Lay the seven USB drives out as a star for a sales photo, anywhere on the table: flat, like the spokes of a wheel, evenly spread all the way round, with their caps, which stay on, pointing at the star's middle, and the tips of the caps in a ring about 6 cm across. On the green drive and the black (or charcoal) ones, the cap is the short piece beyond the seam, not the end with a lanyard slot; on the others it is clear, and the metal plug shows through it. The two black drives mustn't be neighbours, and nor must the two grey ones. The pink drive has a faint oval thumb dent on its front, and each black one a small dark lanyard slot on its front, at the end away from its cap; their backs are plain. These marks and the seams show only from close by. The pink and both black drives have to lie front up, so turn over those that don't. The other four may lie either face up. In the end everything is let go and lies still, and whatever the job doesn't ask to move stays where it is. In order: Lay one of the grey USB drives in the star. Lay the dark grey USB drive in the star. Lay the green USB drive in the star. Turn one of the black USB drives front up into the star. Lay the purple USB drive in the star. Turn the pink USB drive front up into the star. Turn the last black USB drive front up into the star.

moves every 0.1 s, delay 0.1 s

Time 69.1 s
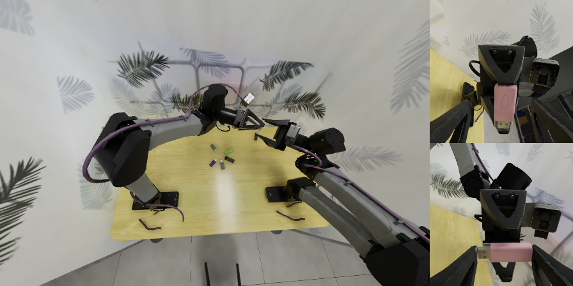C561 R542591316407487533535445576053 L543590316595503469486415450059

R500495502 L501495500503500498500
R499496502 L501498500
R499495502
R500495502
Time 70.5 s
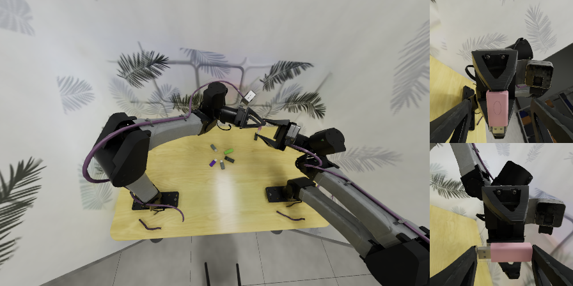C561 R542590316407487533535445576053 L544588316595501469484417446057

R500496502 L500501500500500500488
R500496501 L500501500500500500488
R500496501 L500501500500500500488
R500497502 L500501500500500500488
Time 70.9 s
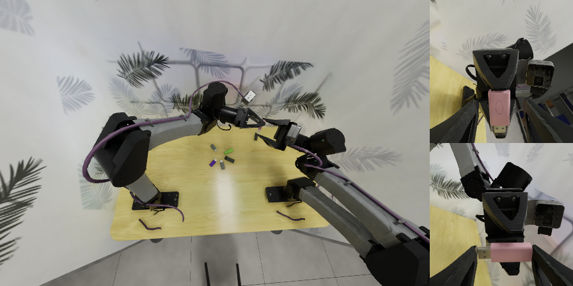C561 R542590316407486533535444575053 L544588316595501469484417446042

R500497502 L500501500500500500488
R500497502 L500501500500500500488
R500497502 L500501500500500500488
R500497502 L500501500500500500488
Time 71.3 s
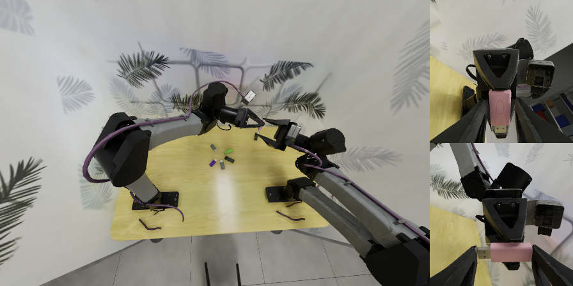C561 R542590316407486533535444575053 L544588316595501469484417446025

R500497501 L500500500500500500488
R500497502 L500500500500501500491
R500497502 L500500500500501500492
R500497502 L500500500500500500494
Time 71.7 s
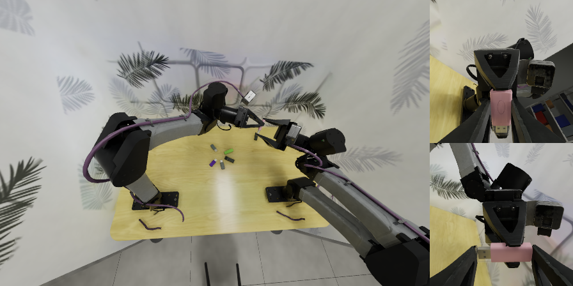C561 R542590316407486533535444575053 L544588316595501469484417446019

R500497502 L500500500500500500504
R500497502
R500497502
R500497502
R500497502
R500497501
R500497501
R500497501
R500498501
R500497501
R500497501
R500498501
R500498501
R500498501
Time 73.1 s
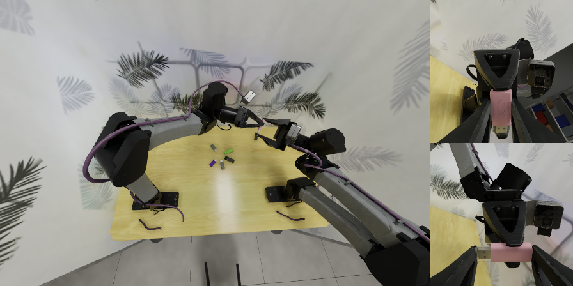C561 R541590316407486533535445575053 L544588316595501469484417446019

R500498501
R500498501
R500498501
R500498501
R500498501500500501527
R500498501500500501527
R501498501500500500517
hold
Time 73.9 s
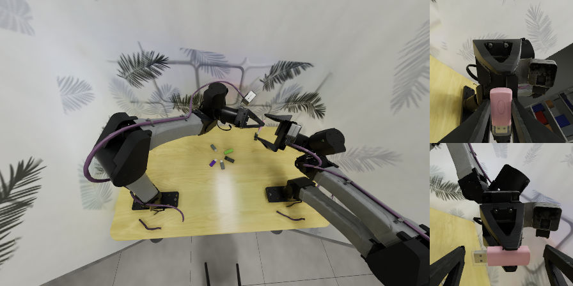C561 R541589316407485534536445575079 L544589316595502469484417446019

L499499501
hold
R506501497 L494499503
R511501496 L489499504
R516504495 L484500507499499501500
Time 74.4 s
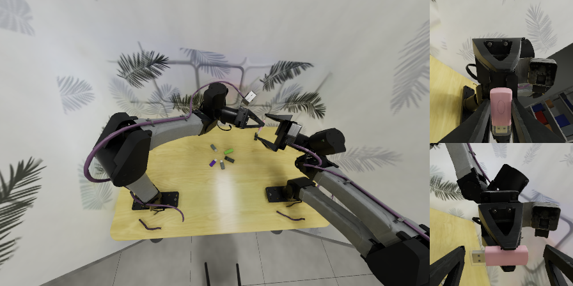C561 R542589317408485535537445575079 L544589316595502469484417446019

R518507492498498499500 L478501510
R514511505494501498500 L486512518495493506500
R510513519489503498500 L497521522492489511500
R507521546481509495500 L510541532488480521500
